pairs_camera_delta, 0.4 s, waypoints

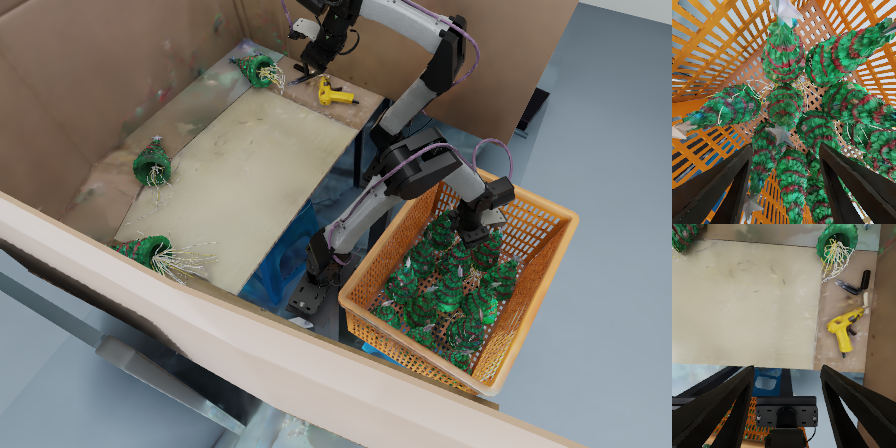R -54 -405 1080, -36 33 87, 45 -75 48, 62. L 364 35 1169, 19 47 86, 31 81 -50, 62. Camera 968, 0 -53 -85

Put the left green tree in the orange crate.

R: grip=+1 | L: position x=-38 y=-54 z=-154 rotation rx=+1.6 ry=+3.7 rz=-3.8 grip=+1
